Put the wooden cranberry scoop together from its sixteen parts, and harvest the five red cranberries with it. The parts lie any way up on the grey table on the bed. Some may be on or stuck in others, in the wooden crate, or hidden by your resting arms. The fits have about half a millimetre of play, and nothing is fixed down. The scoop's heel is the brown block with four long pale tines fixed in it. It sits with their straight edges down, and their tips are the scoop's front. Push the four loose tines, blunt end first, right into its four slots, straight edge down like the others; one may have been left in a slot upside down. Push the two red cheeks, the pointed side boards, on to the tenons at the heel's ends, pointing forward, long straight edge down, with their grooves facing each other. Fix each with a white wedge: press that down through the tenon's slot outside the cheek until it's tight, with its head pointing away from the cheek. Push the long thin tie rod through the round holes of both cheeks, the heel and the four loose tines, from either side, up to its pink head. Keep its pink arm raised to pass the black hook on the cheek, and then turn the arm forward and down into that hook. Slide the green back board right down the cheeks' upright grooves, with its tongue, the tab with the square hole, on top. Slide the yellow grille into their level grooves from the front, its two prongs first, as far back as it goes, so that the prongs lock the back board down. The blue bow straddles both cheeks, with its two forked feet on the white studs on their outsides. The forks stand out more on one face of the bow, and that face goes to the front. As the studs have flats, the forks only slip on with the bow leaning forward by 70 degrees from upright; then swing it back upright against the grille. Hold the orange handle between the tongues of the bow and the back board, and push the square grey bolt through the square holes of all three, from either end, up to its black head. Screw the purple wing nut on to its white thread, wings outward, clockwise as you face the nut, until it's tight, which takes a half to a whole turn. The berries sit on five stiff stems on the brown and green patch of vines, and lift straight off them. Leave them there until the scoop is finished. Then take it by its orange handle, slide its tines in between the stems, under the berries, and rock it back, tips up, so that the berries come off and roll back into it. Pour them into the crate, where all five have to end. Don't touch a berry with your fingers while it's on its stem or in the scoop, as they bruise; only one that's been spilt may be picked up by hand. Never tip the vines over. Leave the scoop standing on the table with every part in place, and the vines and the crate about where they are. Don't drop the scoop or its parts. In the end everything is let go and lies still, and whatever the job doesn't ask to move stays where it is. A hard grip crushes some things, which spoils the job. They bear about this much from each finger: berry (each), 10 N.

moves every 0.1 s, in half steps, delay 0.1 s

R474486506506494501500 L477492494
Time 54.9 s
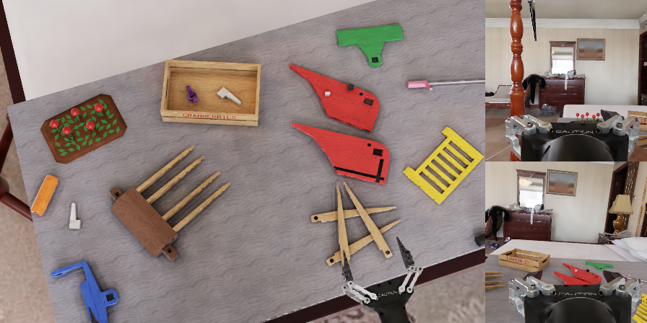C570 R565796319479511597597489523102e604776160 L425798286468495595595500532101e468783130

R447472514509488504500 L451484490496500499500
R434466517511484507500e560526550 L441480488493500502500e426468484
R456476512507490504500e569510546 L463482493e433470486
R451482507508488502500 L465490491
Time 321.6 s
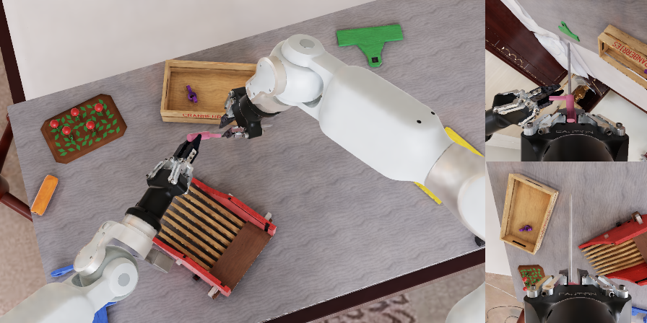C570 R498781366461592505533519408017e593696304 L484780365548508588432566531014e390741240

R526438504
R509478506
hold
hold
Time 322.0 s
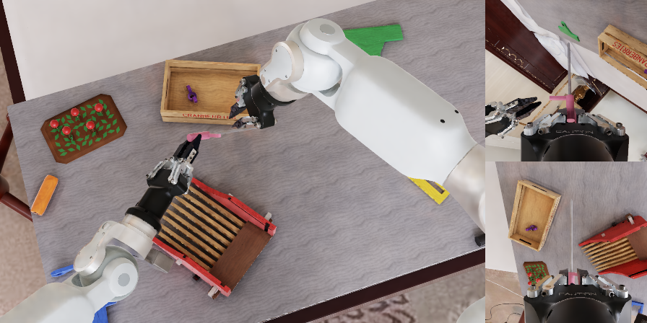C570 R501773366461592506533520408017e596693301 L484780365548508588432566531014e389741239

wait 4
R511520490496492501500 L479478495496500499490
R519540480493484502500 L459458490495498497490
R526554478491484502500 L449438490499496496490
R516534485494490501500 L474464489
R512540484494490501500 L471468485494498492490
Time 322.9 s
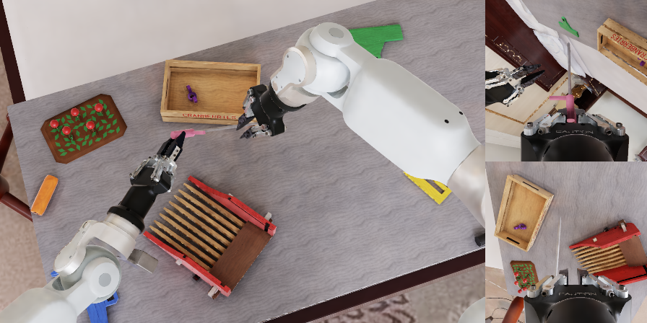C570 R506781362460592497542516410017e598697302 L476771363546509588433568528014e386738231

R515554481493486502500 L461466474487496485490
R522568479491484502500 L449452473489494485490
R522568479489484502500 L458464469487494485490
R518566478489486502500 L462472470486492482490e487506443
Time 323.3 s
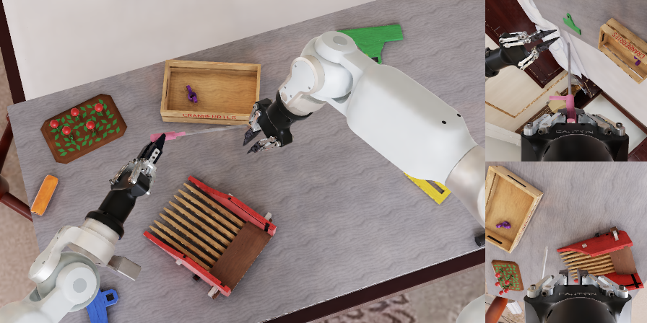C570 R509792358459591487552512415017e599703304 L467765358544513589441578518014e383736222

R517566480491486502500 L468478470486494482490e490508448
R518566478491486502500 L472482471486494482490
R520568478491486502500 L475486469486494482490
R518568478491486502500 L477484470487494485490
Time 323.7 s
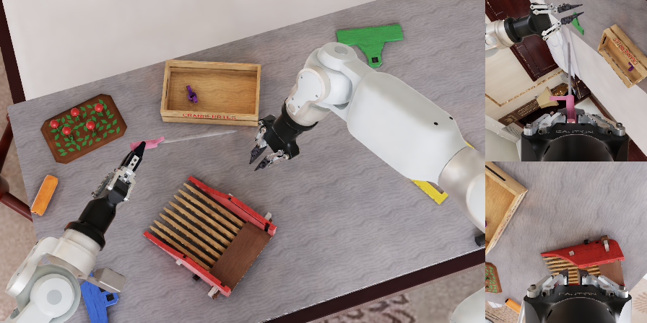C570 R513805353460589478561508421017e598710307 L461762352541517589452587506014e381736212

R516568477491486502483 L477488470485494484490
R514568475491486502483 L481490469486494482490
R514568475491486502491 L480492471485494484490
R511568474491486502500 L483496469485494484490
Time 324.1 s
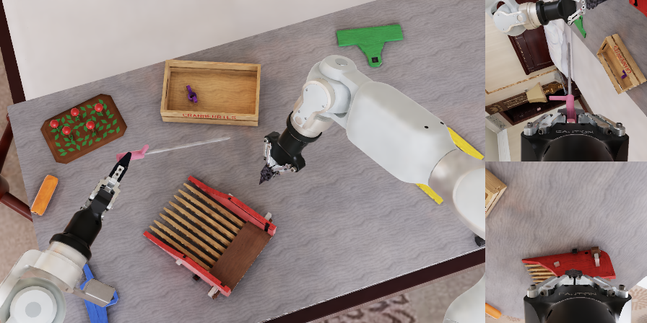C570 R516819348461586468569504428000e597718309 L456761346539523589463593492014e381736203

R507568473493488502500 L482494471485492484490
R507566471493488502500 L485498470485494484490
R495554468494492501500 L482494465484492482490
R483542467496496499500 L475500459479490476490
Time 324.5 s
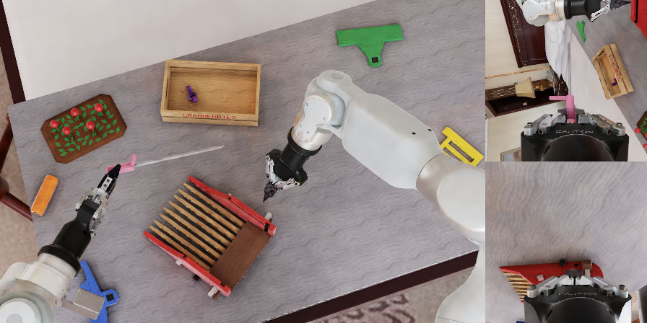C570 R518831342463584461574502433000e595725311 L451762340537529588477595478014e381736195

R478526470 L478500455477490476490
R481518475 L476504455477490476490
R486510482 L480504454479490476490
R489508485 L478508454477488478490
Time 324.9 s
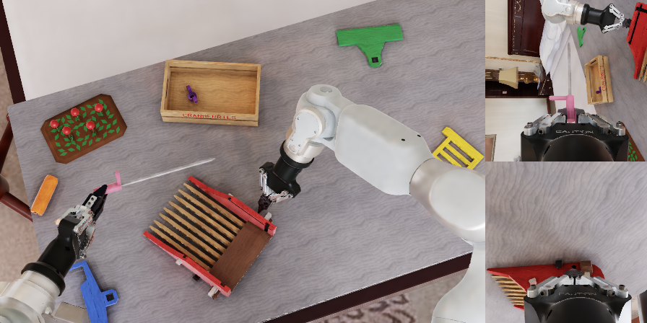C570 R514835338463584461575502434000e593727312 L447763330537538585497592461014e382736186

R494506492 L481510452477488478490
R497502495 L483510453477490476490
R497502497 L483516451477490476490
L481516450477488478490
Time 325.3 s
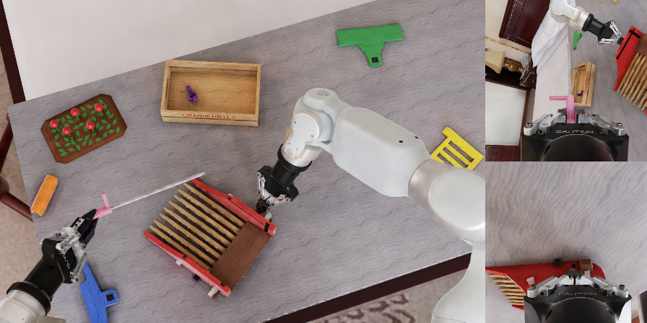C570 R514836337463584460575501434000e593727312 L443766320537546580517582445014e385737176

L484520447476486480490
L485522445476486480490
L488528441475488477490
L487530443477488478490e522488452
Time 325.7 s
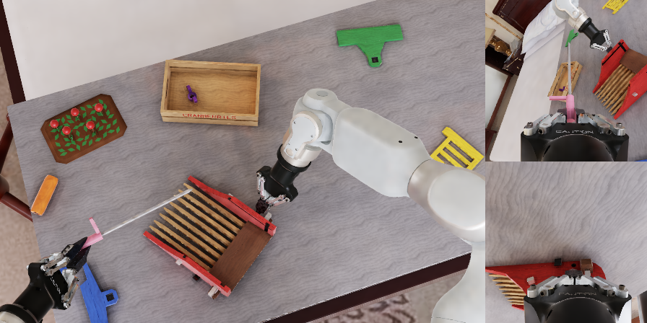C570 R513836337463584460575502434000e593727312 L440771308538555574536565433014e388737167

L490534442476486480490e524484450
L490542438476486482490
L497526460486492488490
L497530460486492488490
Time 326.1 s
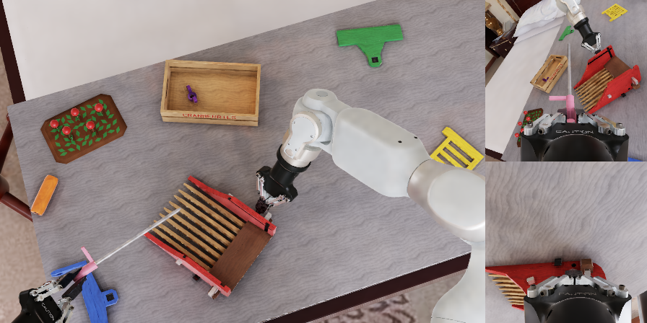C570 R513836337463584460575502434000e593727312 L438777298539560570550550429014e393736158

L501540447481488485490
L499540452482490487490
L505540454484492488490
L507548448485488486490
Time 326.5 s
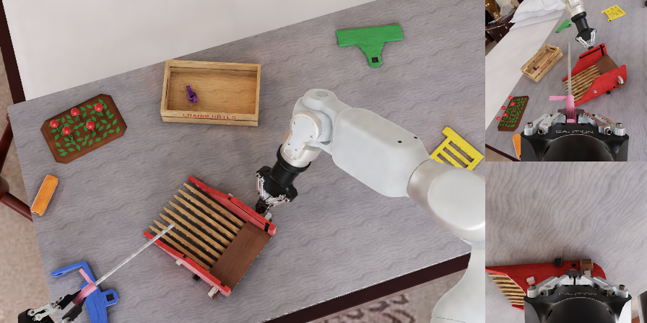C570 R513836337463584460575502434000e593727312 L438785289540565565559536428014e397734151

L507552446483488486490
L511554447484488488490e526470469
L514554450486490490490e526466471
L517556448486490488490
